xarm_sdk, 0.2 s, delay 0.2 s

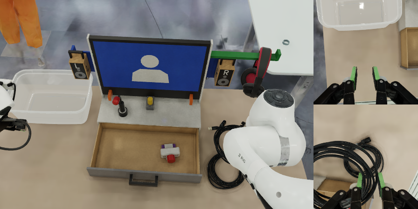R 423 -325 135, 0 0 -100, -99 -17 1, 26. L 455 390 261, 39 -1 -92, -4 -100 -1, 31. Camera 24 -54 1009, 58 2 -82, 3 -100 0
right.set_servo_cartesian([423.2, -325.2, 135.4, 179.7, -0.2, -80.5])
right.set_gripper_position(268)
left.set_servo_cartesian([454.6, 390.4, 261.3, -179.6, -23.0, -2.2])
left.set_gripper_position(312)

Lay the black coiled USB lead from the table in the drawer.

right.set_servo_cartesian([429.8, -279.0, 154.4, 179.8, -0.2, -73.5])
right.set_gripper_position(4)
left.set_servo_cartesian([454.6, 390.5, 261.3, -179.5, -23.0, -2.1])
left.set_gripper_position(307)
